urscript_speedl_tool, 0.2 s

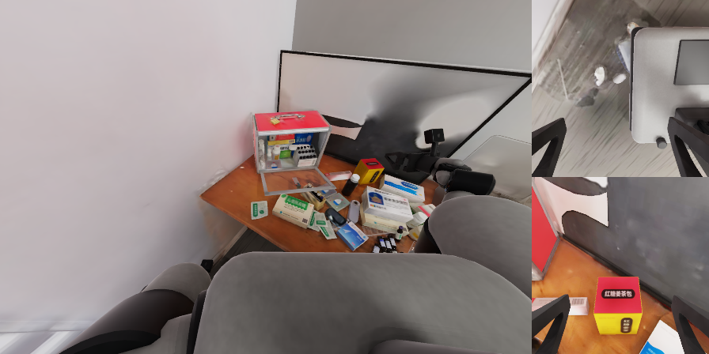R 522 356 467, -10 37 92, 99 -1 11, 88. L -229 756 76, 0 100 9, 100 0 -1, 89. Base. Camera 569, 0 72 70, 100 -1 0

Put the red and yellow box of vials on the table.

speedl(in_tool([-0.002, -0.004, 0.001, 0.02, -0.01, 0.00]), a=5) # right
rq_move(0) # right
speedl(in_tool([0.000, 0.000, 0.000, 0.00, 0.00, 0.00]), a=5) # left
rq_move(3) # left
set_base([0.000, 0.000, 0.00])
